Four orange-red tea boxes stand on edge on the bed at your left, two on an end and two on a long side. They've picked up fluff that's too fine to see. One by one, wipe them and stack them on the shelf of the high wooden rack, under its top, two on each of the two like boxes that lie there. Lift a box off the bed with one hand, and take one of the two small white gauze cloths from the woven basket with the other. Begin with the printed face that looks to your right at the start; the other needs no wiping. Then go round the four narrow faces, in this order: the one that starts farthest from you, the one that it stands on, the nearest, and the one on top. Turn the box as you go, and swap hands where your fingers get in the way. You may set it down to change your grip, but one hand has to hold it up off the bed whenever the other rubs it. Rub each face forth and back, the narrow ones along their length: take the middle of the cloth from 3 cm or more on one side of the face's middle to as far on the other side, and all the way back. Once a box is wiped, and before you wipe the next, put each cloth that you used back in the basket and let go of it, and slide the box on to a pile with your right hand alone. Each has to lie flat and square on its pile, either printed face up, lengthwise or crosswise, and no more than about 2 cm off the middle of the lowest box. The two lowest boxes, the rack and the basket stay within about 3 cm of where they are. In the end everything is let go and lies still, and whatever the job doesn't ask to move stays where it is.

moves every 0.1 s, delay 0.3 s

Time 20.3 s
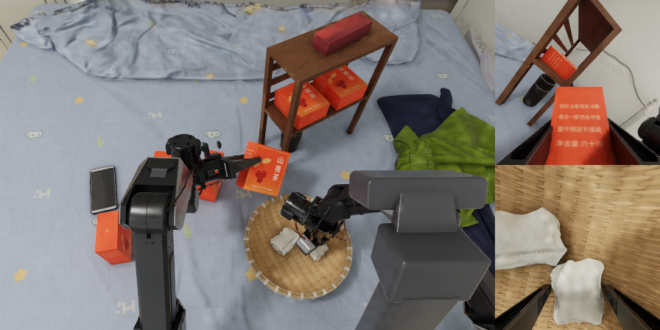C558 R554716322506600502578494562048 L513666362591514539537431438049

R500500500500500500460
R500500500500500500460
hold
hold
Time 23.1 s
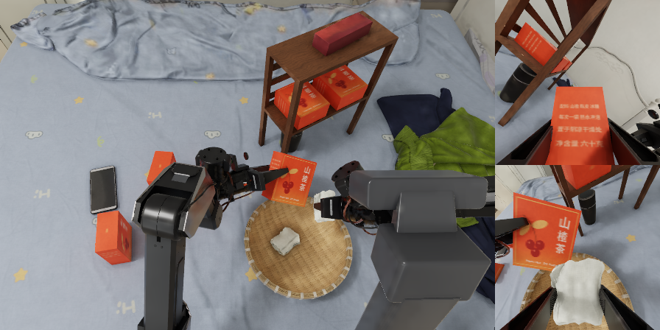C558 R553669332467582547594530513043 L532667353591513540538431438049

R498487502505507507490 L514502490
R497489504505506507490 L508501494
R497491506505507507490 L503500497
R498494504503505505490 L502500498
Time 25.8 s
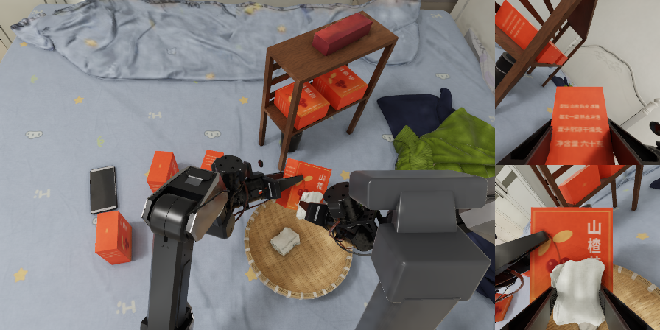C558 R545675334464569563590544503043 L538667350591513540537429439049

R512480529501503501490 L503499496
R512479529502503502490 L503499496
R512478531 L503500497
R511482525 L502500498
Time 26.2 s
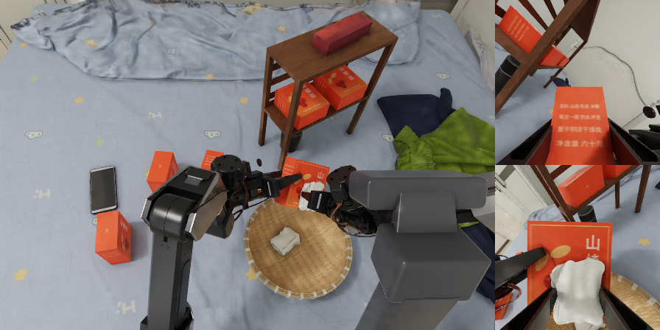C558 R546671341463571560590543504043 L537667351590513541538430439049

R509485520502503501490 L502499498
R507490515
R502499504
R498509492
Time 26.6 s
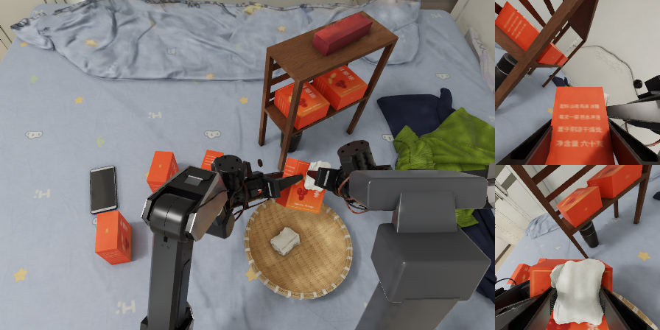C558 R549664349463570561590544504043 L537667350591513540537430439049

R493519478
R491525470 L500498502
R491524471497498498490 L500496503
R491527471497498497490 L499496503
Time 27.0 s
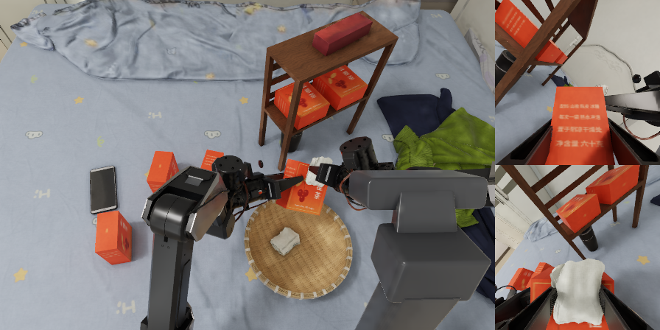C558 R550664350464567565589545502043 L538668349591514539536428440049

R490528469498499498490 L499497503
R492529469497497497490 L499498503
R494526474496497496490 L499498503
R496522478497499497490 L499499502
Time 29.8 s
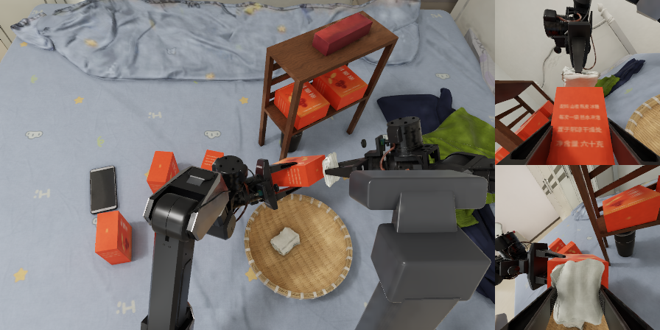C558 R555659349427560531564545562042 L539666349591512539522565427049

R499503500
R499501500
hold
hold
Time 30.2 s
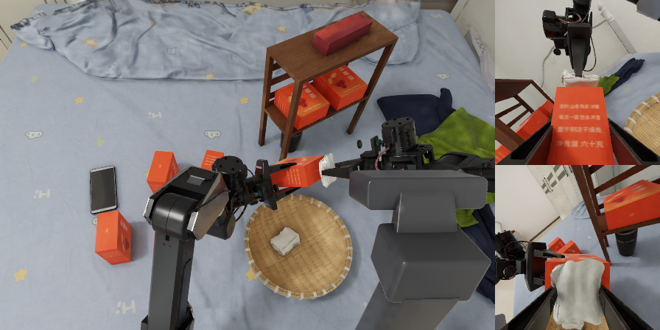C558 R554660350427560531564545562042 L538667349591512539522565427049

R504509507500501500490
R508518516
R510524520
R509525519
R503518514
R499513509
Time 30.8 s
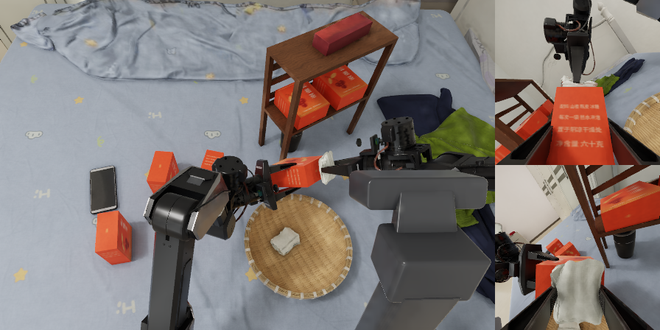C558 R556664355427560532564545562042 L538667349591512539522565427049

R491503498
R486494489
R479486480 L500498500
R473481474 L502497499
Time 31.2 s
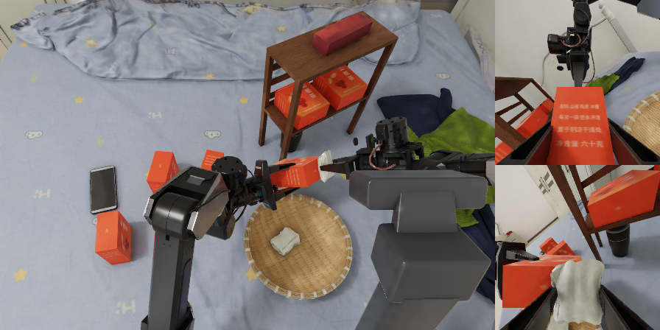C558 R556669359427561533565545561042 L538668350591513540523564427049

R479484479 L503497498
R480485480 L503497498
R478485478 L502497499
R482487481
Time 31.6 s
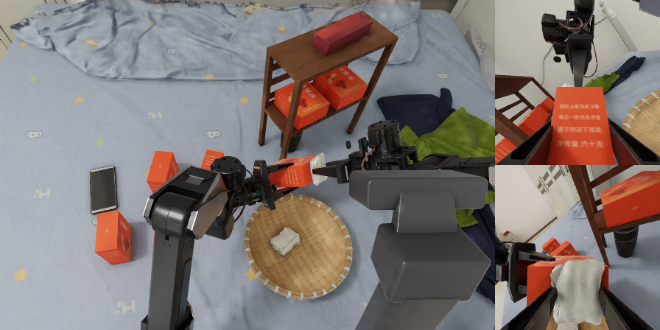C558 R549664352427560533565544562042 L537668350591514540523564427049

R486490485
R488493488
R497499496
R506506505
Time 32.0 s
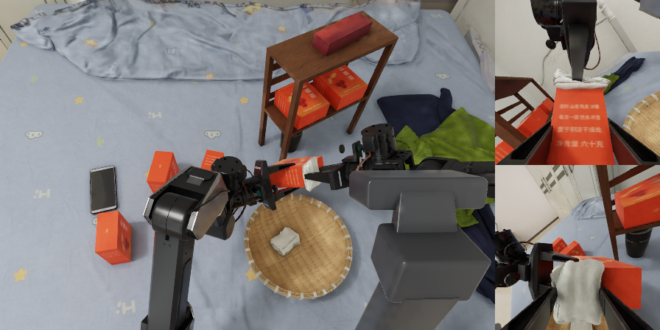C558 R544660347428561534566544561042 L538667350591513540523564427049

R517515515
R524521522
R520520518499502498490
R519522516498502498490
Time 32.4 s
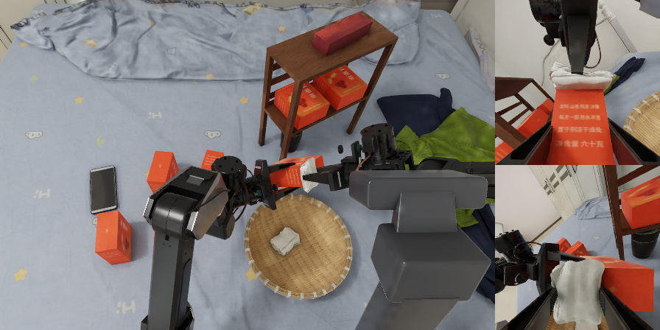C558 R544659347425558531562546563042 L538667350591513540523564427049

R522524518
R520522516498502497490
R516519512498502497490
R512516509
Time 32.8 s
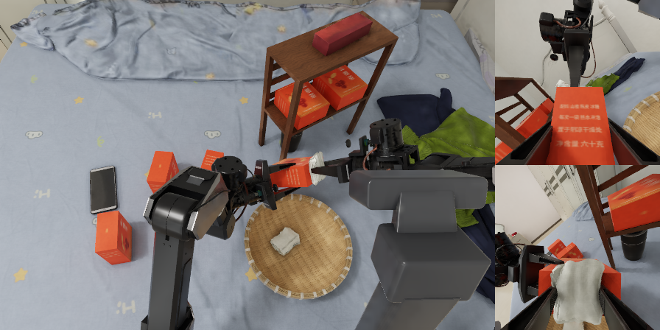C558 R551664355425557532562546563042 L538667350591513540523564427049

R513509504
R513503498
R512494491
R512487487
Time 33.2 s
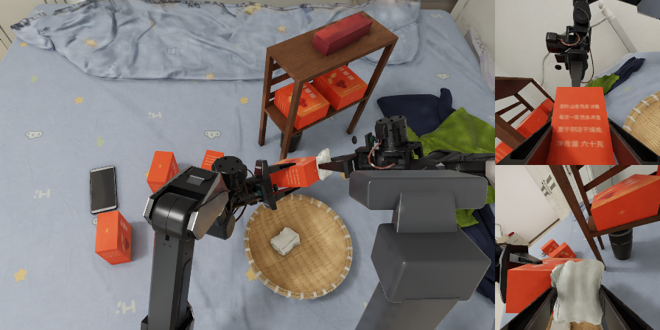C558 R556668360426559533564546562042 L538667350591513539522564427049

R511483487502497503490 L499503501485497495490
R511483487504494507490 L499505501470495489490
R513489488504493510490 L499505500461494485490
R513491489504492511490 L499505500455494484490
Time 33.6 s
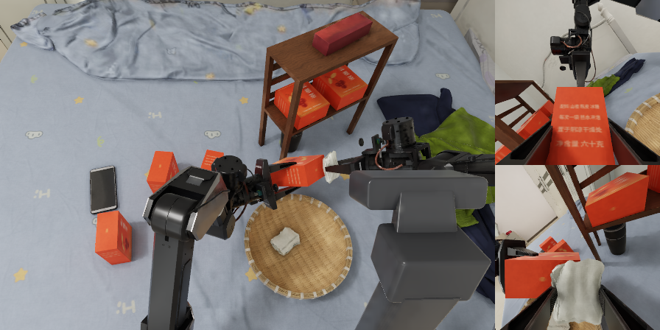C558 R560667356426560531564546562042 L538666349591512539524562425049

R513494489505491512490 L499506500453494484490
R512495489506490513490 L499505500453494483490
R512498489505489513490 L499503501453493482490
R511500489505489513490 L499503502453493483490
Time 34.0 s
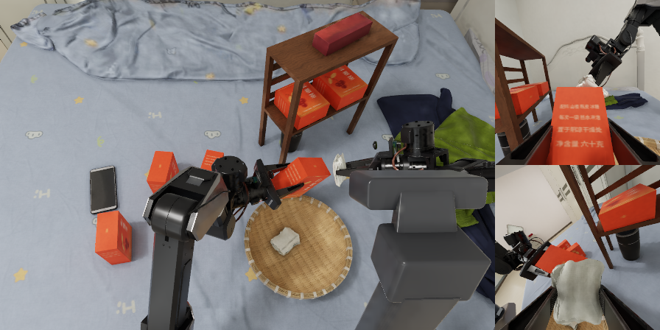C558 R564662351413544523545552573042 L538666349591512539540493408049

R509502491505491512490 L499503501453494483490
R506506491503491511490 L499502502454493483490
R502506492502492509490 L498503502454493483490
R499506494502493507490 L499503501454494483490
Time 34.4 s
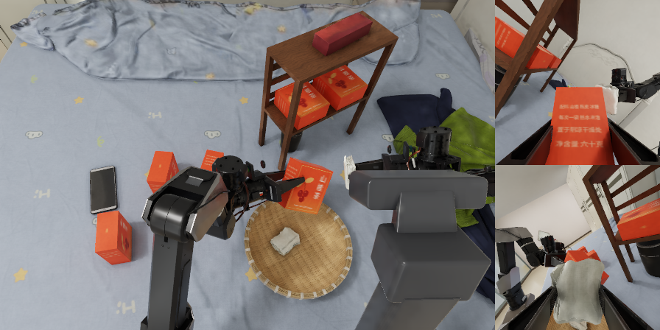C558 R567659347404525512524551583042 L538666349591512539536433435049

R496505496500496504490 L499504501465495487490
R495505499 L498503502476496492490
R493504499 L498504502479497493490
R492503499 L498503502479497493490
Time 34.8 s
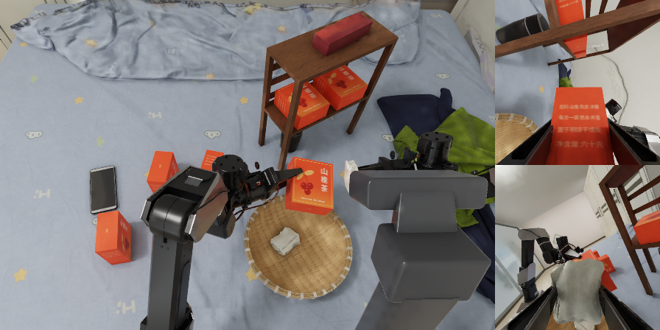C558 R567659344401513502508549587042 L538666349591512539515401494049

R493502499 L498503502482497494490
R496501500 L498504502476496492490
L498504502468495489490
L498504502481497494490
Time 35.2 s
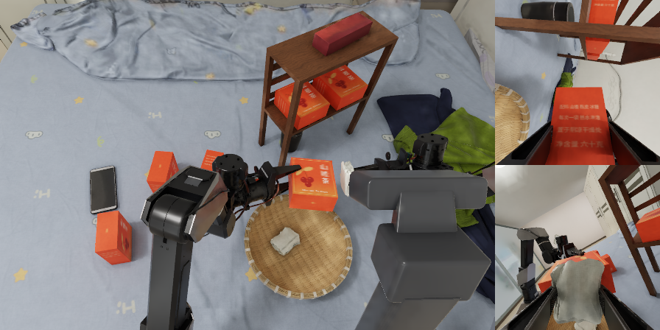C558 R565661344401512501507550586042 L538666349591512539501404527049

L498503501495499499490
L498503501
L498504501
L498504502
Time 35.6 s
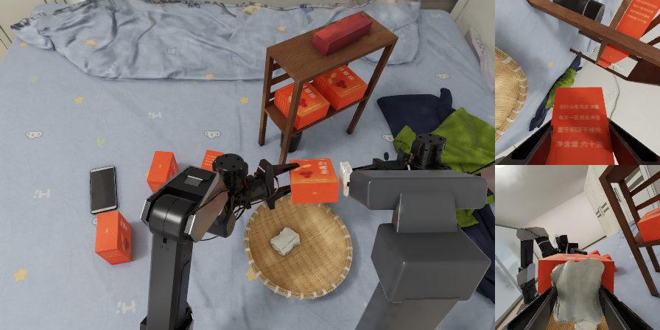C558 R564660344401512501507550586042 L539666349591512539490414550049

L498504501
L498504501
L499503501
L499503501
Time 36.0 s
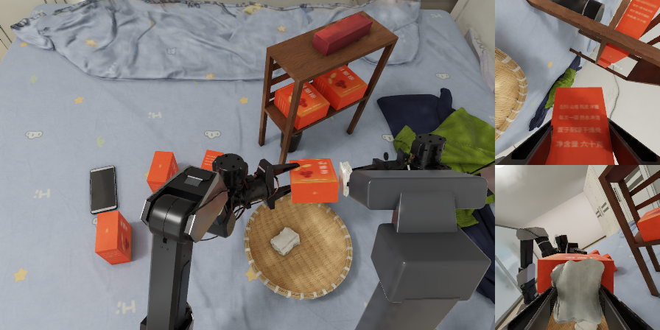C558 R564660344401512501507550586042 L539666349591512539490414550049

hold
hold
hold
hold
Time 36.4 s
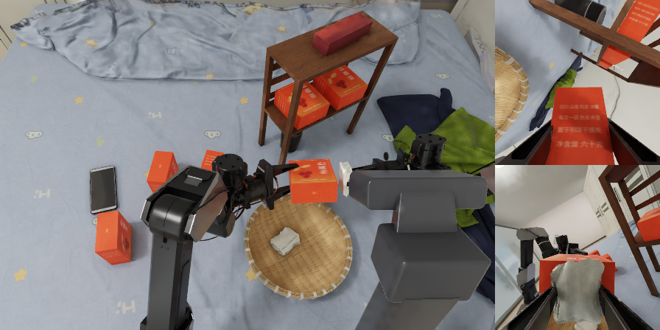C558 R564660344401512501507550586042 L538667349591513539490415552049

R496507510
R491513520499501500490
R489518524
R489519521
R491514514
R493509507
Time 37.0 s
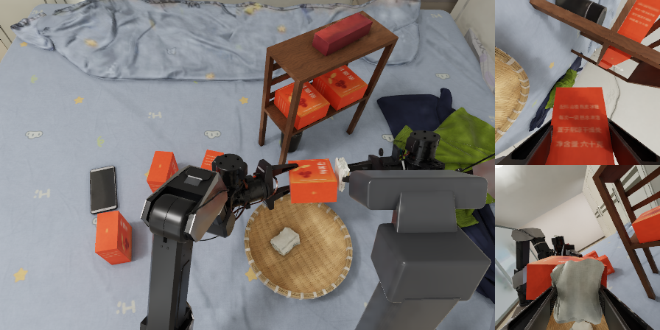C558 R562663349401512502508550586042 L538667349591513539490415552049

R495499493
R496491481 L502499499
R495484470 L502499499
R494476465 L502498499
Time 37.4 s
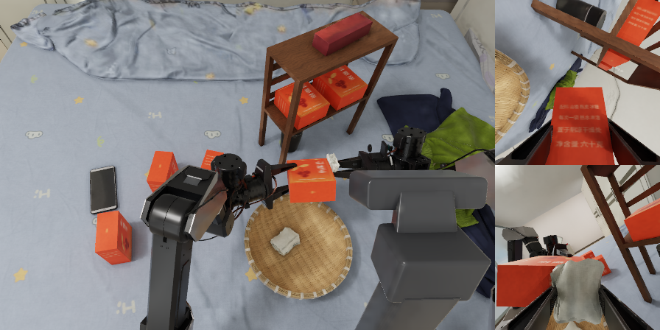C558 R559667354401512503509550586042 L537668350591514540490415552049

R495477471502498501490 L502499499
R494476470502497501490
R493476467501498501490
R493479472501497502490
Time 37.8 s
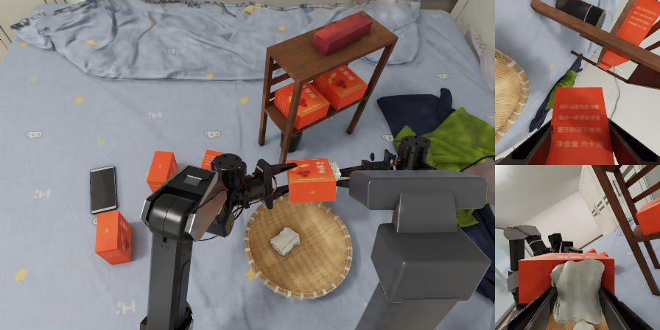C558 R558663344401514504511552585042 L537667350591513540490415552049

R493482477502497503490
R494484480502497502490
R496493492502497502490
R499502508501497502490
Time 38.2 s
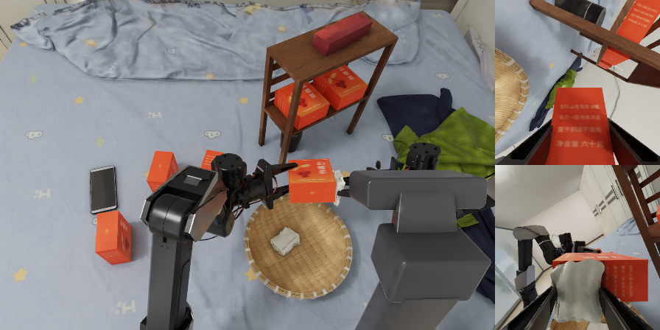C558 R557658336401515505512552585042 L538667350591513539490415551049

R501511523
R503518531 L500501498
R503518528 L501499496
R503520528 L501498496
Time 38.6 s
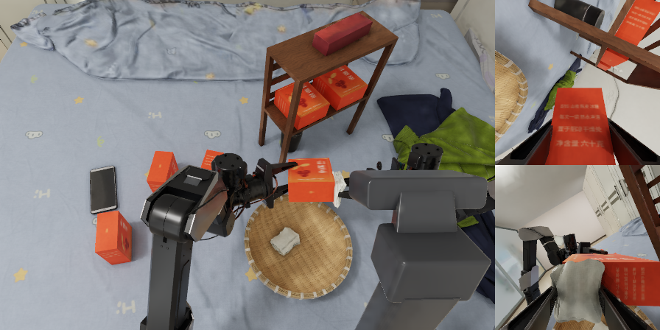C558 R557657337401512501507552585042 L537667351590514542489415551049

R503522530 L501498497
R503521529 L501498498
R502520522 L501497498
R502517518 L501497499
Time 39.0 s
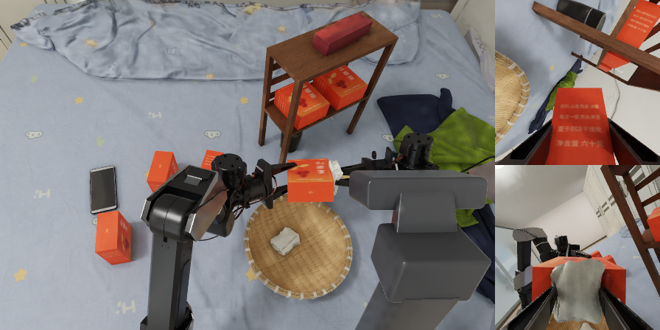C558 R558662348401511501507550586042 L537668350590514541490415552049

R506512510 L501498500
R508507504 L501498500
R513500496 L499499502
R518496493 L497501504
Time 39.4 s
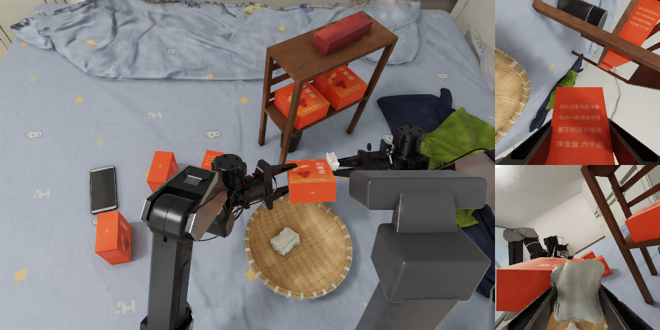C558 R560667356401512502508550586042 L538668349591513539490415552049

R519491487500506494490 L496504501499492503490
R518485485502512488490 L496507497497486505490
R515478478503513487490 L498507488495485506490
R513474474505513487490 L499507486494484506490
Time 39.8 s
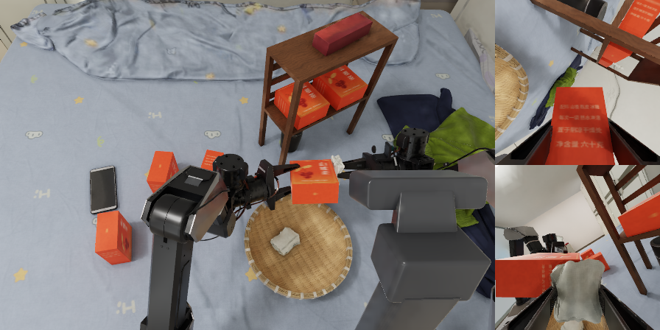C558 R565669354401516505513552585042 L538667350589513543489414550049

R510476471505513487490 L499505487494483506490
R507476470504512487490 L499505486495484506490
R501478468504511488490 L500505486495484506490
R497479468504511489490 L499506486495483507490
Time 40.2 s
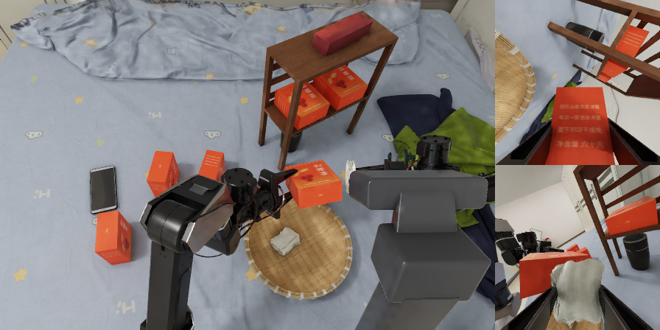C558 R571664346411536526541543580042 L538670346575524561484417553049

R491483468504510490490 L500507486495484507490
R486485469504509491490 L500507486495484506490
R483490471503507492490 L500507487495486505490
R483493475502505494490 L501507488496489505490
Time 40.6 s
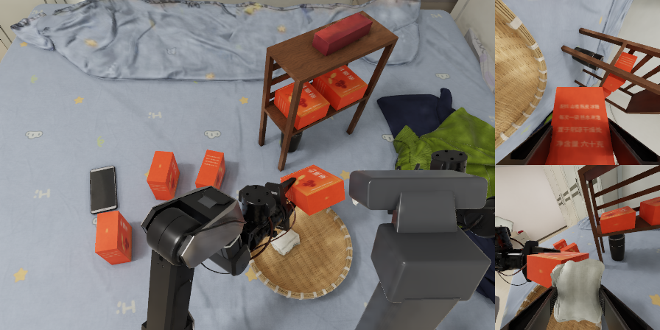C558 R571660337424549542561532573042 L537671342558534574478419554049

R487496482501503496490 L500505493497492504490
R488499487501502497490 L501503498499496502490
R489501490501502497490 L499502501
R489501492500502497490 L498503502
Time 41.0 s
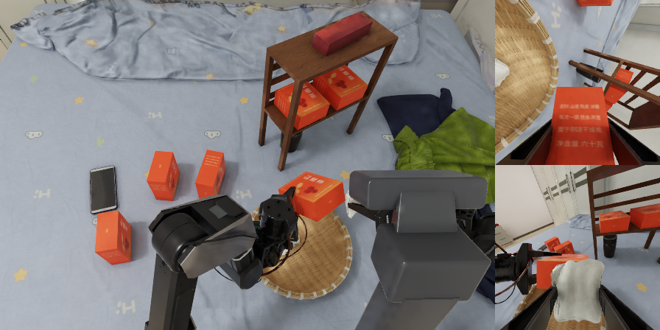C558 R565657327437556553573521565042 L537674336540542581474420554049

R492502495 L498503502
R493503498 L498503502
R495505502 L498502501
R495505504 L498502501
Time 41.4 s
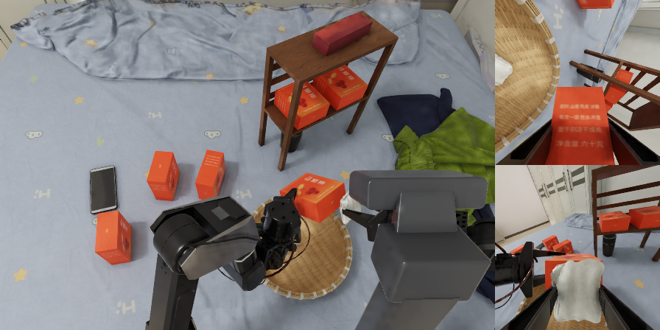C558 R562657325441557556576517562042 L538673336539542582474420554049

R496505505 L498501501
R496504504
R498502503
R499501502
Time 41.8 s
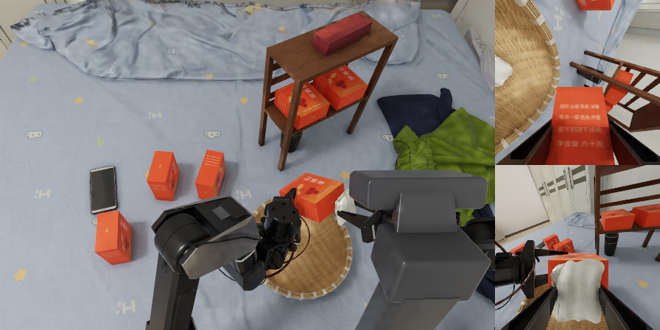C558 R560658325441558556576517563042 L538674336539542582474420554049

hold
hold
hold
hold
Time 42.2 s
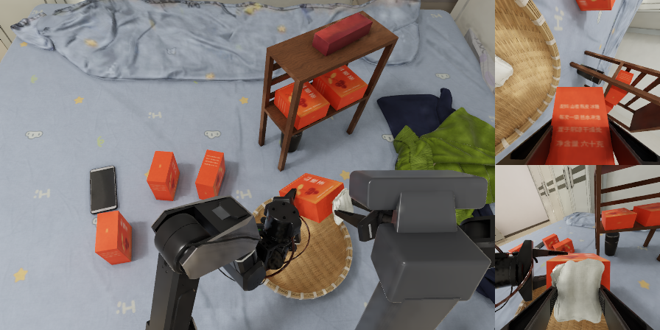C558 R559659326441558556576518562042 L537674336539542582474420554049

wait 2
R488502496
R475503492501499501490
R469505488
R471507489
R480506494
R487506498
R502506506
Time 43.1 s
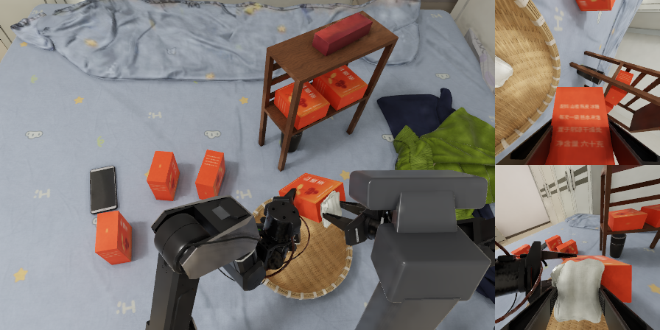C558 R550660323440557556576517563042 L537674337539542582474420554049

R512507512
R524507520 L502500499
R532509524 L503499498
R526506520501504498490 L504499498
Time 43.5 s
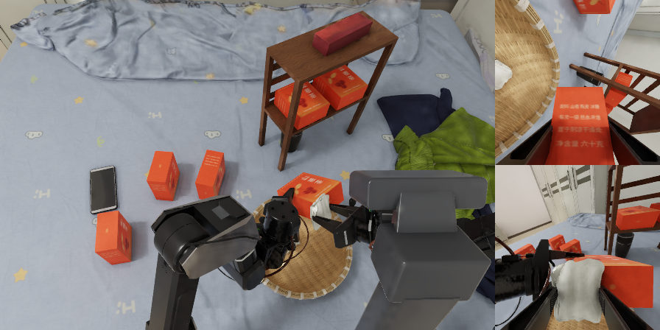C558 R548661324438556554574519565042 L536674337537543583474420553049

R524505520501503499490 L504498498
R526506522 L503499498
R523505518500503499490 L502499498
R517502513500503499490 L502500499
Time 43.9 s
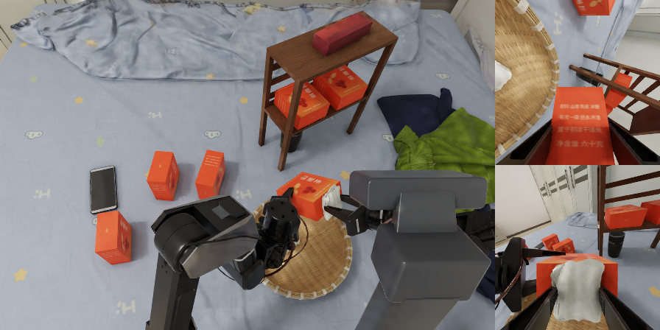C558 R556664331438556554573518565042 L536674337537543583473420553049

R513502509
R504500501
R492498492
R479495482
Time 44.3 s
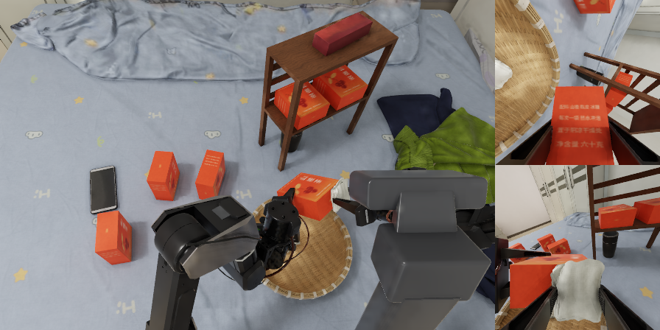C558 R562666337438557555574518565042 L537674337537543582474420553049

R471492474
R476495479
R476496480
R473495477
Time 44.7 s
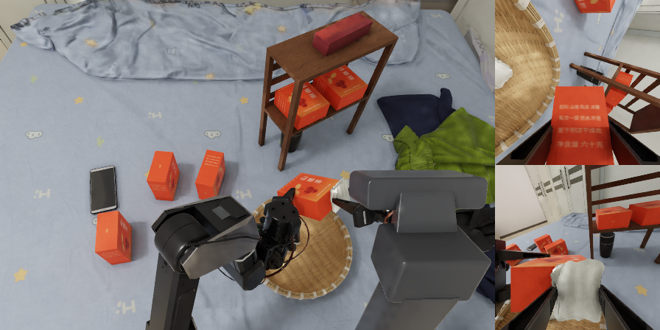C558 R558663333442557558577516562042 L537674337538543582474420554049

R475496479
R479498483
R483499485
R491498487
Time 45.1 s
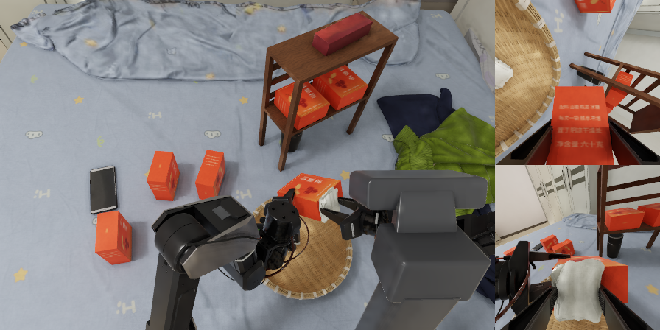C558 R551661326441557558577516562042 L537674337538543582474420554049

R499497489
R509494491
R517491491
R518495492497500497490 L500502510499503504490
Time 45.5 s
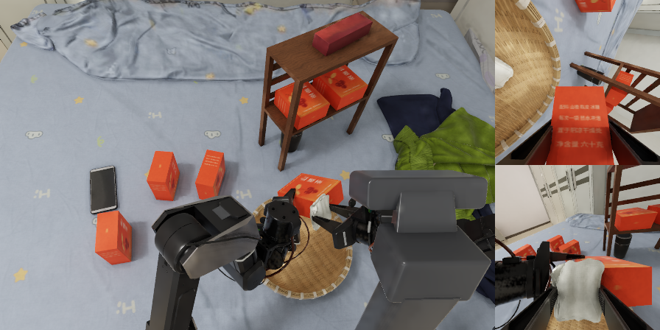C558 R547660322440557557576517563042 L537674337538543582474420554049

R516500492494501493490 L502504520498507508490
R511508493491500490490 L504499530498509511490
R508511495490500489490 L507495534498511512490
R505519499488500486490 L509490535499512512490
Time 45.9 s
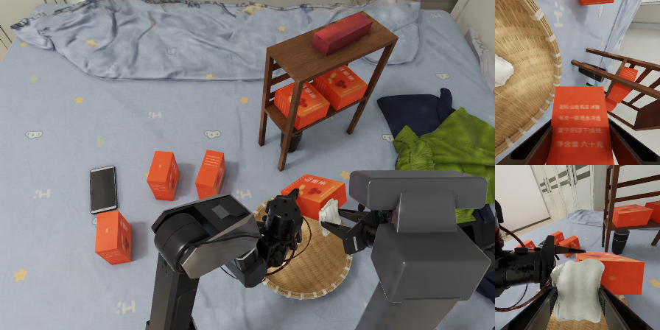C558 R553661318444564553576515563042 L540675339542546578482420557049

R503525502487500485490 L509489536499513512490
R501532506487500484490 L508489534498514512490
R499536508486499484490 L507490533498513512490
R498540509486499484490 L504491531498514511490
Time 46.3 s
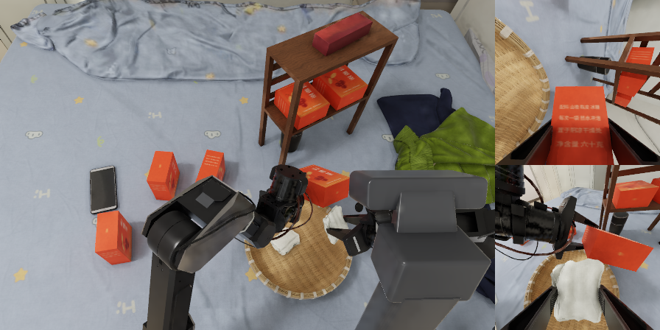C558 R555666317456580542578511561042 L544673350548557566509421561049

R498541510486500483490 L503492528498515510490
R499528505491500489490 L499498519499507507490
R498528504491500490490 L498498516499508506490
R500532503488499486490 L497499514497514510490
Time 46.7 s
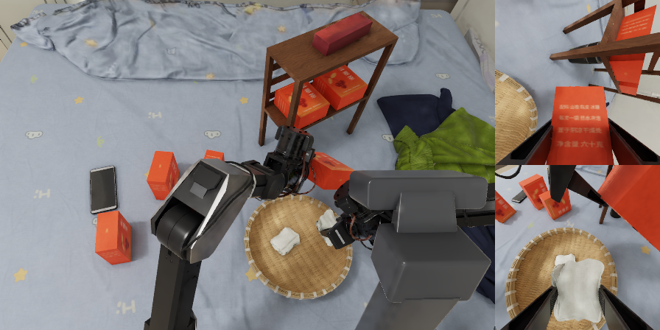C558 R555680321475594525579504561042 L547668361553567552535427558049

R497536505488499485490 L495496518498514509490
R496539500487499484490 L495497517499513508490
R496538497489499486490 L494502511499511507490
R495538497492499489490 L495503509499508505490
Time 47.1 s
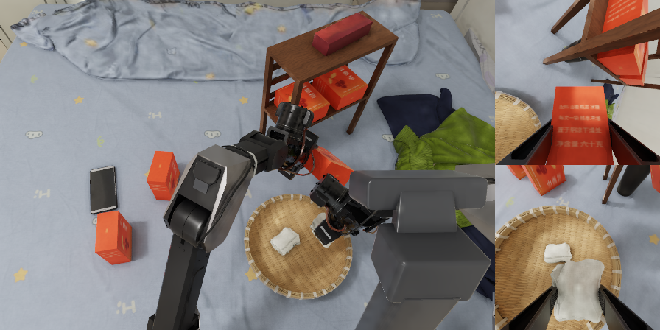C558 R554690323491599513579500561042 L547665366554573542552432552049

R499535496495500493490 L495505505499504504490
R501529497498500496490 L497505503
R503523498 L496505500
R503516499 L496504500
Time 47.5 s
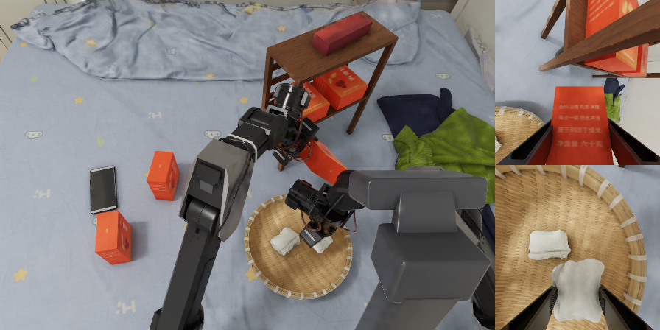C558 R553703322505600502578495563042 L546664369554576535562435544049

R503513499 L496503500
R502511499 L496503500
R502510498 L496502500
R503509498 L497502500
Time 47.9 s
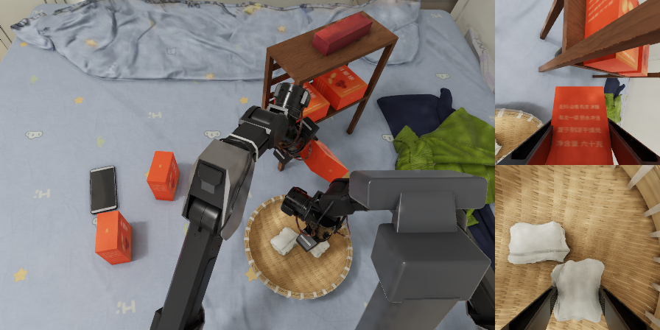C558 R553709322506600502578494562042 L547665369554577534563436544049

R503509499 L499501500
R502509499
R502508499
R502505498
